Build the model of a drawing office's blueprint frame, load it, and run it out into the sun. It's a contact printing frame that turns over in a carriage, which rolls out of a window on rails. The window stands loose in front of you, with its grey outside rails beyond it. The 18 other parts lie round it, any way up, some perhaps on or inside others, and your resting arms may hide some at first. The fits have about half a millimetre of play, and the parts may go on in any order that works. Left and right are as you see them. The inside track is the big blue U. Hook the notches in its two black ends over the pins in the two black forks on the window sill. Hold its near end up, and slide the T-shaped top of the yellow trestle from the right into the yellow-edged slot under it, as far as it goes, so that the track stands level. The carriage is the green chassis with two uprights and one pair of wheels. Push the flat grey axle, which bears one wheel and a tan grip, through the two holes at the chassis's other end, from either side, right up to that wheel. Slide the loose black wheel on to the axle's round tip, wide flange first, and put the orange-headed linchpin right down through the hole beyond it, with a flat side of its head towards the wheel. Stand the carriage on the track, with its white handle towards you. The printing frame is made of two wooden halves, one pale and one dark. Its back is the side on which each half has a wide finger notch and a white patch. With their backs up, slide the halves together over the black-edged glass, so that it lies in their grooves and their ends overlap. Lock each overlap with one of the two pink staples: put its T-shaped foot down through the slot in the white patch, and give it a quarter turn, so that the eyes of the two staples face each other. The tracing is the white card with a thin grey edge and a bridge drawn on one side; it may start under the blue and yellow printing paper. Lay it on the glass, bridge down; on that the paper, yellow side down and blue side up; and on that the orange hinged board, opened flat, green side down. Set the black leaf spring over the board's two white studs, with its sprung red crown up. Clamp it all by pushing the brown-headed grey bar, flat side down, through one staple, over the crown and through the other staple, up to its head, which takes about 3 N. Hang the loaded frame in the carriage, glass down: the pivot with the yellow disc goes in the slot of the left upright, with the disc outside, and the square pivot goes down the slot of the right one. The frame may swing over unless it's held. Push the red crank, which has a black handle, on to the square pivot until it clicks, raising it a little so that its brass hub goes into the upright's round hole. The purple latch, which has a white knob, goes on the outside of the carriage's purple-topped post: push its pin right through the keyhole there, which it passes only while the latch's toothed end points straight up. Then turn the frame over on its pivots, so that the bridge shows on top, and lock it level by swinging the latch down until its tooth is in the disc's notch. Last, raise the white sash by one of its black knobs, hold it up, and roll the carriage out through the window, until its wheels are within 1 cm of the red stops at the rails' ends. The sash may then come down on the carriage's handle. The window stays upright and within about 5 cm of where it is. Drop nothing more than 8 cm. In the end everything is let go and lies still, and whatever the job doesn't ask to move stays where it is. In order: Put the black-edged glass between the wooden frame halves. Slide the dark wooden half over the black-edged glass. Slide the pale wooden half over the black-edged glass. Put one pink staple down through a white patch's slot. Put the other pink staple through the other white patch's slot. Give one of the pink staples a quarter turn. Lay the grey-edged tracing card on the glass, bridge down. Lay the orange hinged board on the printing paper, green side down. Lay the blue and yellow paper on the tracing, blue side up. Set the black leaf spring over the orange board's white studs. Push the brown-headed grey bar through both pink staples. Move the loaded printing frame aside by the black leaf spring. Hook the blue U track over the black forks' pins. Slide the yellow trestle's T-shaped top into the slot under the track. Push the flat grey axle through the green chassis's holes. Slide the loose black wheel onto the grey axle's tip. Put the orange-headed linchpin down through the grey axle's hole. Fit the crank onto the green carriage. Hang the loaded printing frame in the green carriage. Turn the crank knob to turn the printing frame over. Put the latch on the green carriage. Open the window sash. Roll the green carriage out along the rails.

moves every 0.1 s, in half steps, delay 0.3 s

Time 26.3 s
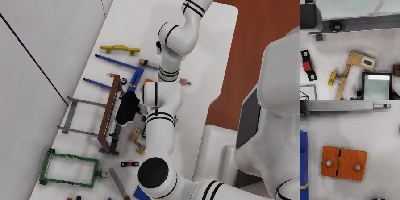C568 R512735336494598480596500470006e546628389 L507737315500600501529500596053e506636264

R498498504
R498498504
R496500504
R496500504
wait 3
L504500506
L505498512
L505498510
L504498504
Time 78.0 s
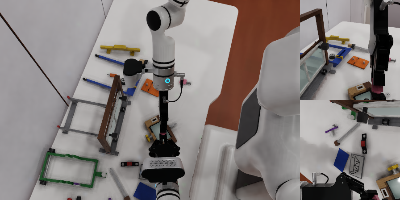C568 R511712310501580440499560580014e530597369 L511717308498551586600499503005e521638198

hold
R500500498500500500486
R500500498500500500486
R502500498500500500494
hold
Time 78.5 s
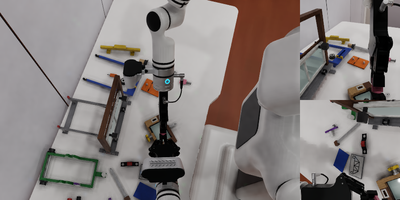C568 R511712310501580440499560580006e530597369 L511717308498551586600499503005e521638198

hold
hold
hold
hold
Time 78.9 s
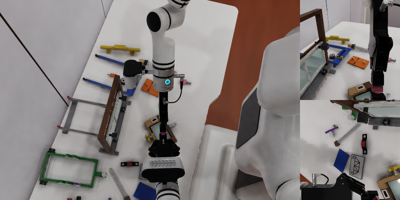C568 R511712310501580440499560580004e530597369 L511717308498551586600499503005e521638198

hold
hold
L500500498500500498514
L500500498500500498509
L500500500500500500506
R496500502
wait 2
L503490480
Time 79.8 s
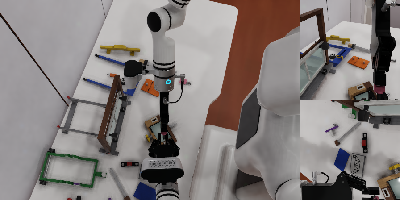C568 R511712310502580439499561580004e530597369 L511717308498551586600499503014e521638198

L505478458
L518498443492500501500
L532520440486498501500
L538528444486498501500
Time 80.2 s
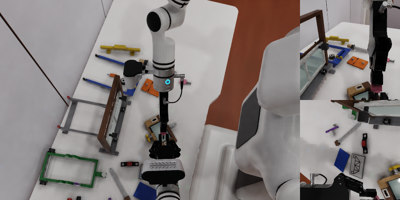C568 R511712310501580440499560580004e530597369 L512715304498551586600498503014e522636196

R502504498502510500496 L536530444486498501500
R502506496504520500496 L540532444484500499500
R500504496502526500496 L542532442484500499500
R496502502502518502496 L522518465490500499500
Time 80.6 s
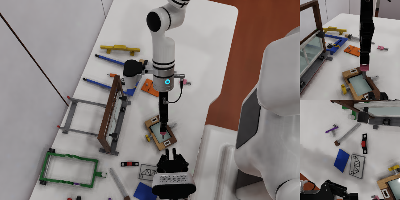C568 R511712310500580440501560580004e530597370 L518719294497558581600500504014e527632190

R500504502504524500496 L509508487
R500506496506534498496 Le506502498
R504510498508540493496
R504512504511540491496
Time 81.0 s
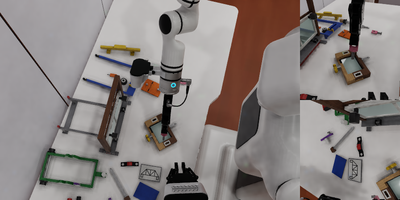C568 R511713308490581443512558580004e532598375 L524723287497564577600500504014e531630187

R506510502511538489496
R508512502513536487496
R510512497515532485496
R512510493515530483496e475494448
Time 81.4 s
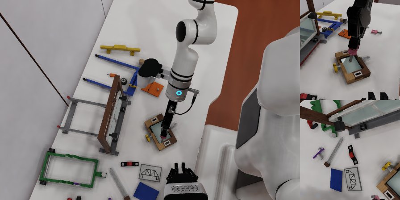C568 R511714307480585452538552577004e534602380 L524723286497564577600500504014e531630187

R510508493517528483496e470482432
R506508492519526483496
R506506492519526483496
R509506491519526481496
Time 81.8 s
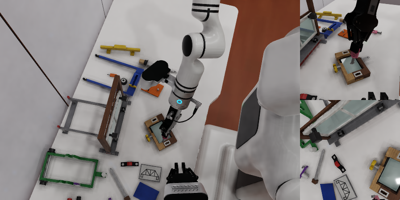C568 R513716307481592467561538570004e532604374 L524723286497564577600500504014e531630187

R508506493521526481496
R510506493521526481496
R512508493521526479496
R514512493521526479496
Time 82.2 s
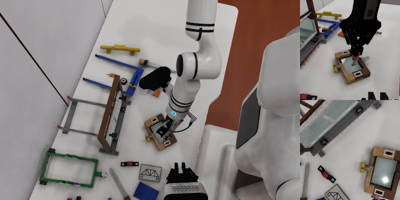C568 R513718307488598484578520560004e528601359 L524723286497564577600500504014e531630187

R514516493513516487496
R514520497504504494496
R508518500502502496496
R504516500
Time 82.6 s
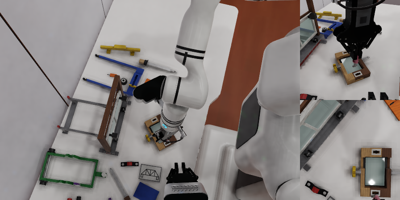C568 R514720305498600498588503548004e527604349 L524723286497564577600500504014e531630187

R506514498
R506514500502502496496
R504514498
R508508499
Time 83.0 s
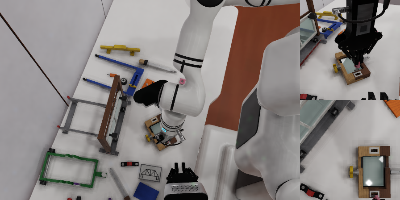C568 R514723306499600499588501547005e527607346 L524723286497564577600500504014e531630187

R508504499
R504502500
R504502500
hold
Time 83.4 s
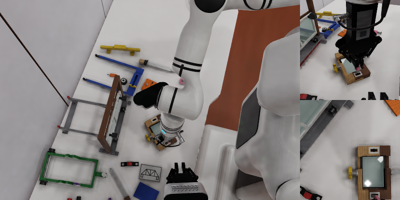C568 R514724305500600500589500546005e528609345 L524723286497564577600500504014e531630187

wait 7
R502506498
R502510498500502502496
R500508498
R500508500
R498510500
R498506500
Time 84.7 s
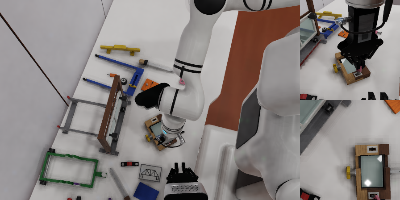C568 R515726305500600500589500545005e528610345 L524723286497564577600500504014e531630187

hold
hold
hold
R498506500
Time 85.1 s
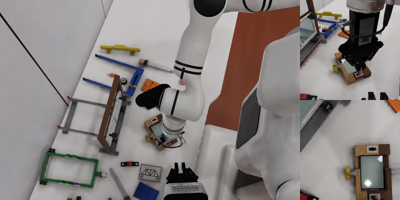C568 R516727305500600500589500545005e528611345 L524723286497564577600500504014e531630187

R498512500
R500512500
R500512500
R500514500
R500510500
